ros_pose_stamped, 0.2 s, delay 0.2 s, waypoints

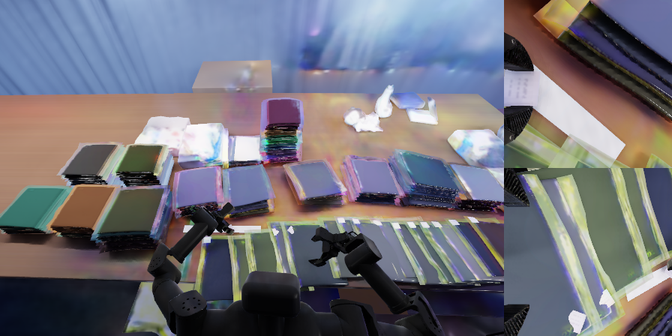R 368 -222 143, 15 55 -82, 96 -26 0, 105. L 542 216 37, 27 -31 -91, -75 -66 0, 41. Camera -78 28 1266, 67 4 -74, 3 -100 -3
right_pose: {position: {x: 0.3683, y: -0.2224, z: 0.1433}, orientation: {x: -0.758, y: -0.580, z: -0.237, w: 0.179}}
right_gripper: {position: 0.1052}
left_pose: {position: {x: 0.5418, y: 0.2157, z: 0.0369}, orientation: {x: 0.891, y: -0.404, z: 0.189, w: 0.088}}
left_gripper: {position: 0.0414}

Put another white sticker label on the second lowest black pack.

right_pose: {position: {x: 0.3685, y: -0.2226, z: 0.1434}, orientation: {x: -0.758, y: -0.581, z: -0.237, w: 0.180}}
right_gripper: {position: 0.1051}
left_pose: {position: {x: 0.5015, y: 0.1114, z: 0.0773}, orientation: {x: 0.871, y: -0.440, z: 0.197, w: 0.094}}
left_gripper: {position: 0.0199}
